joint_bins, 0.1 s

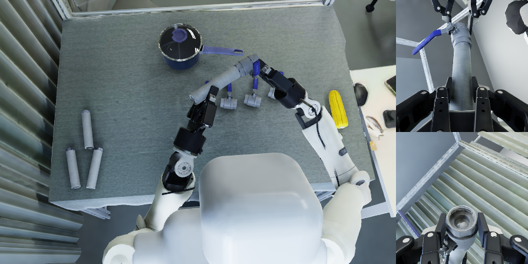R joints -30 -29 27 -90 -37 -31 26, 462 -121 464, 40 71 59, 65 24 -72, 43. L joints -8 -5 -30 -131 152 -28 9, 393 1 459, 82 -45 35, 50 29 -81, 33. Camera -6 54 1277, 33 -1 -94, -7 -100 -1

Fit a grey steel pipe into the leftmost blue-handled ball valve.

128 130 128 132 122 127 134 0 128 128 130 130 132 131 128 0
